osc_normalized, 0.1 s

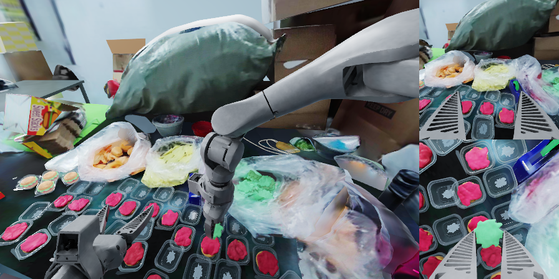R 369 10 94, 3 2 -100, 84 -54 1, 55. L 348 262 223, 94 0 -34, 0 -100 0, 119. Base. Camera 47 26 659, 84 1 -54, 1 -100 0

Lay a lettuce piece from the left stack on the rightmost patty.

[-0.019, 0.017, -0.030, 0.006, 0.005, -0.005, 0.14, 0.000, 0.000, 0.000, 0.000, 0.000, 0.000, -0.99, 0.000, 0.000, 0.000]
